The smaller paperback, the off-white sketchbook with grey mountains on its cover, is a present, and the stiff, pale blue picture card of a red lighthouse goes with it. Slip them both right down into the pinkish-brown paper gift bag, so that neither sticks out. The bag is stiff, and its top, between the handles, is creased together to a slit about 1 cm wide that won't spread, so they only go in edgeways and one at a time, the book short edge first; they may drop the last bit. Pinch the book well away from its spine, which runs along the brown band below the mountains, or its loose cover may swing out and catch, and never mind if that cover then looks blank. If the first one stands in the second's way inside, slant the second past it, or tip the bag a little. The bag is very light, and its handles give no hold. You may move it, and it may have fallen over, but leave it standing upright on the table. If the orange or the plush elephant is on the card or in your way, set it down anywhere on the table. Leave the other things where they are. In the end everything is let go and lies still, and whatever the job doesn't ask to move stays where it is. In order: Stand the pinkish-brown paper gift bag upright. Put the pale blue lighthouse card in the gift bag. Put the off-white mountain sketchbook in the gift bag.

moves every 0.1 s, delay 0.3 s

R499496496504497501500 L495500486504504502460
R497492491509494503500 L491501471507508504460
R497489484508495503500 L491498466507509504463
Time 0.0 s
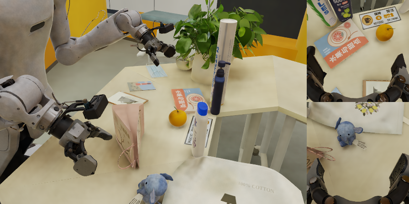C531 R469619376579560486482500402121e350613403 L513614518568560458447500415121e400609539

R498488483508495502500 L491498467508509504482e513496517
R498489485509495503500 L490498466508510504493e516494522
R498490484508496503500e504490463 L489500468508510503500
R498489485508495502500e500486458 L490499467508509503500
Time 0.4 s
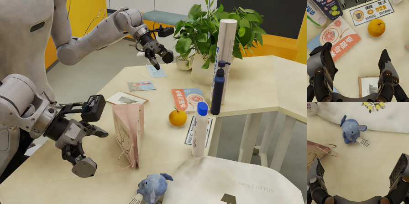C531 R468617374577564500491512401121e353612398 L510615508560567457439504421075e403608540

R496491483507494504500 L490499465508509504500e527491512
R497491484507494503500 L491498467507509504500e530488517
R498489485508494503500e503483466 L490501470509510504500
R497490485510495503500e499479462 L490500466509510504500
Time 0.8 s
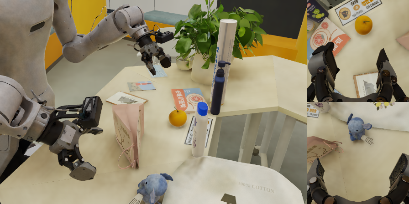C531 R467613370573566516499526403121e356609385 L505615495551576458429509430071e410606544

R497492483507495504500 L491500468508509504500e546470526
R498496489503497502500 L491501471509510504500e549465521
R501497495e492488483 L491501469510510503500
Re486486482 L492499470509509503500
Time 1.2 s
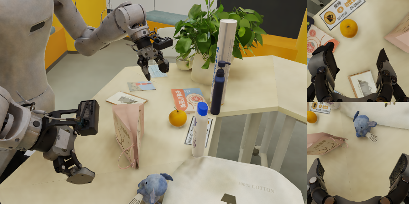C531 R465609366568565532506539408121e357603374 L501615481540583461420510441071e424599551

R497504498 L491499469509510504500e544463493
R498503500 L493499470510510503500e544460487
Re490487486 L494498471509509502500
Re486482481 L493499470508508503500
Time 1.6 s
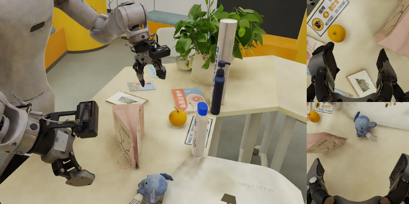C531 R466608364568565534508540409121e356598367 L496616468529590466412511453071e442587553

R497503498 L490500467508509504500
L492499469508509504500e526467468
Re489483485 L492499469508509504500e522467464
Re488480482 L493499468509509503500
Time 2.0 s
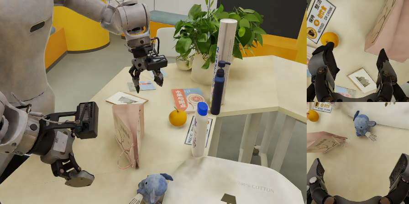C531 R465608364567565534508540409121e353595363 L492616456520595474406510466071e456574545

R498503498 L492499469508508503500
L491503469507508503500
L491506468508508503500
Re493485488 L490507470508507503500e499481455
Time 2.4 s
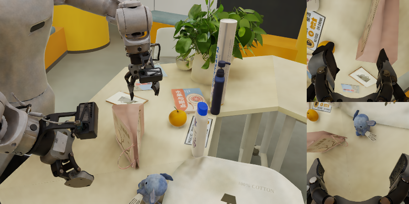C531 R465608363567566534507540409121e350591360 L488616443510598484402507480071e463562529

Re493484487 L496503482504504501500
R498502498 L498504486503503501500
L496507485504503502500
L494506484503503502500e496484476
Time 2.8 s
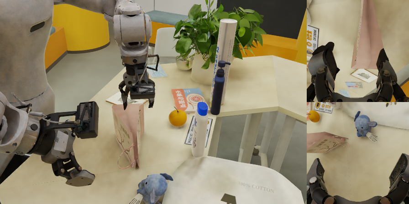C531 R466608364568565534508540409121e349589359 L484619431504600492400504491071e464556512

L496505488502503501500e498481482
Re497491493 L502502493503502499500
Re497491494 L499503493502502500500
L498503493502502500500
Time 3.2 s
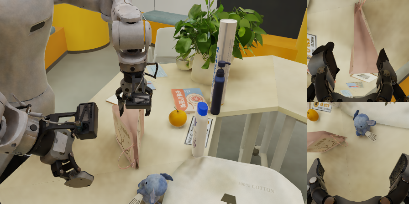C531 R465608364567566534508540409121e348588357 L481621425501600496400501495071e462553504

L498503494e497487487
L498502494502501501500e497484488
L502501496
L501501497
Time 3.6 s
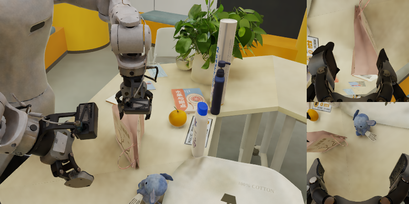C531 R465608364567566534508540409121e347586356 L481622422500600498400500498071e461550498

hold
Le500493497
Le500493498
L502499500
